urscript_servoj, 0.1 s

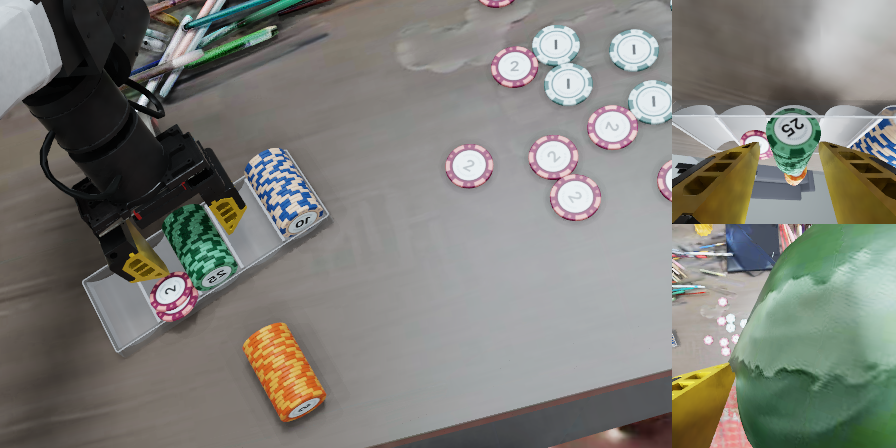R joints -14 77 98 -82 -5 -11, 279 -364 314, 47 -2 -88, -3 -100 1, 94. L joints -15 123 89 -74 11 -33, 307 196 34, -35 -11 -93, 34 -94 -2, 58. Camera 8 -9 688, 39 12 -91, -20 -96 -21
servoj([-0.2393, 1.3524, 1.7086, -1.4382, -0.0894, -0.1953]) # right
rq_move(0) # right
servoj([-0.2599, 2.1470, 1.5459, -1.2876, 0.1892, -0.5766]) # left
rq_move(98) # left

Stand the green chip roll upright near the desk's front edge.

servoj([-0.2619, 2.1486, 1.5401, -1.2659, 0.1898, -0.5794]) # left
